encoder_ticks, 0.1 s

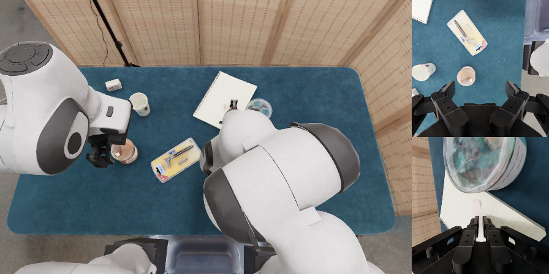R joints 40 39 -15 -135 19 210 55, 580 -72 41, 64 1 -77, -77 -2 -64, 8. L joints 1 -41 -1 -154 1 112 45, 325 252 316, -2 2 -100, -100 0 2, 85. Camera 144 -1 884, 36 3 -93, 7 -100 -1
2505,2490,1877,506,2269,4441,2678,8,2055,1583,2041,297,2055,3323,2555,85

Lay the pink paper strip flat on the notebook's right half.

2557,2389,1831,465,2298,4329,2637,25,2055,1583,2041,297,2055,3323,2555,85
